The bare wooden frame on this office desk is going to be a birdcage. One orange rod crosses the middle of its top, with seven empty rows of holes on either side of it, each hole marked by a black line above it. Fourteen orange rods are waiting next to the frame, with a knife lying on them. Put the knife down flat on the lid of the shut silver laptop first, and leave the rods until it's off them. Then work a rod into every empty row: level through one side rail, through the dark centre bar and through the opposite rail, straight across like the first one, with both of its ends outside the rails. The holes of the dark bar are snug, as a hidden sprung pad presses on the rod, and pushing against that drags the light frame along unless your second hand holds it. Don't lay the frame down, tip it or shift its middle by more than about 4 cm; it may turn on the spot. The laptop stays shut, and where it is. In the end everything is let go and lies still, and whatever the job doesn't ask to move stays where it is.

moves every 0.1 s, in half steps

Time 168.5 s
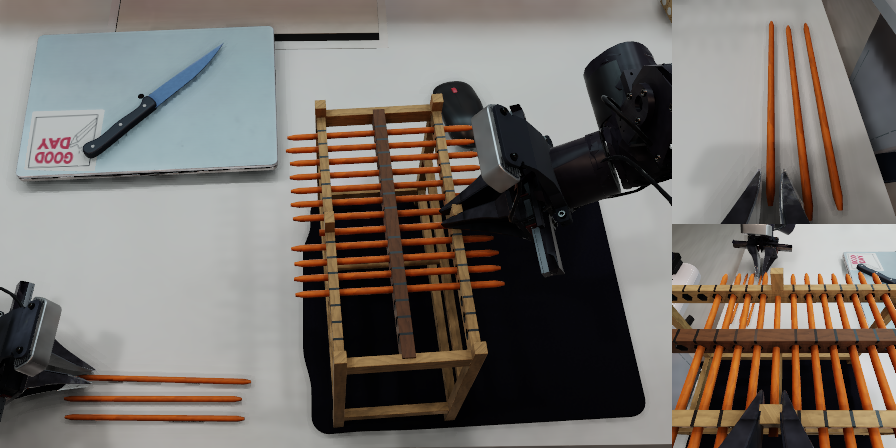C561 R523660342414551493492500600012 L430708317582558499499499400015

L508524505
L502518502
L496516500
L494516498502502506486
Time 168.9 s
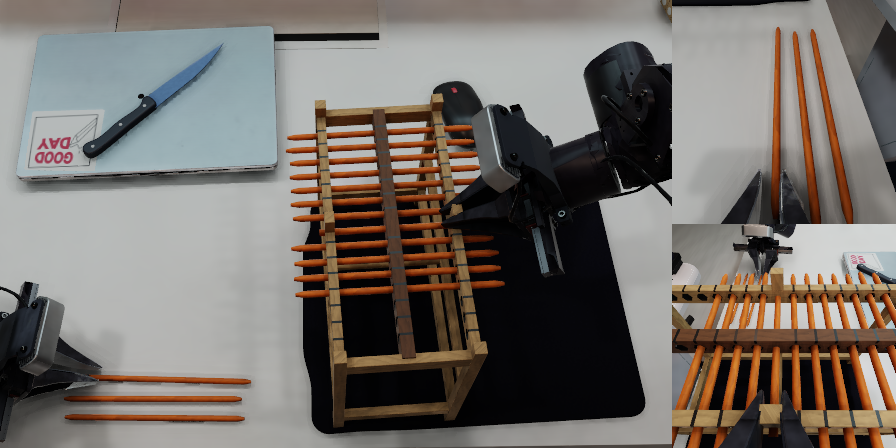C561 R523660342414551493492500600012 L431709318583555501502500400010

L494516498500504506486
L494516494497504508500
L494516494497504508500
L494516494499504508500
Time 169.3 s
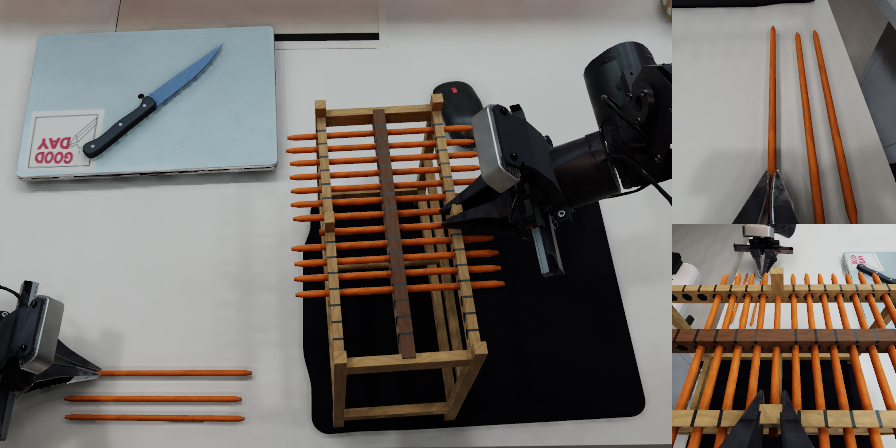C561 R523660342414551493492500600012 L431709318584555502502500400005

L494500494499504508496
L494486494499504508496
L495446492504502506496
L498406494508496501496
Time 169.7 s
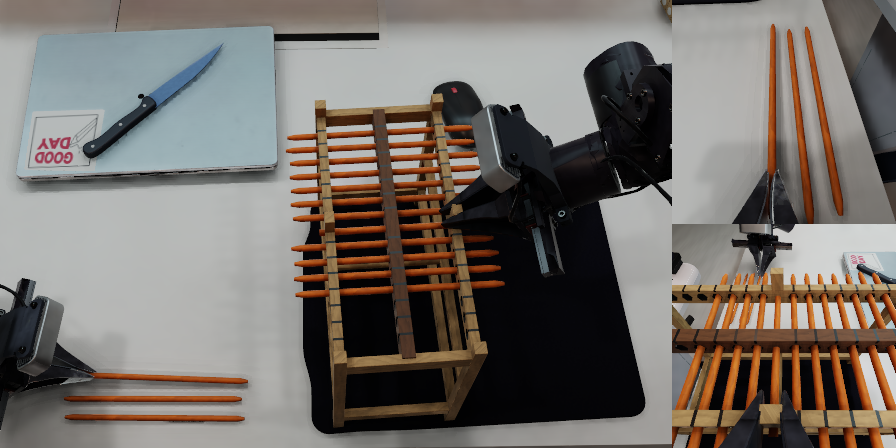C561 R523660342414551493492500600012 L430704317581559500499501400005

L508368495514492495496
L515356493519488491496
L525350492521488490496
L531352490519488487496
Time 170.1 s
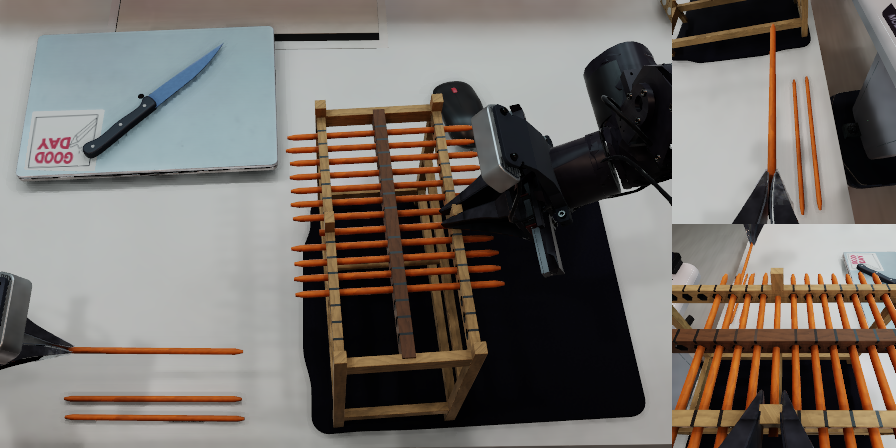C561 R523660342414551493492500600012 L432680315580559511503514401005

L543378491513490489496
L553402494507492489496
L560440501503494490496
L562466507501494490496
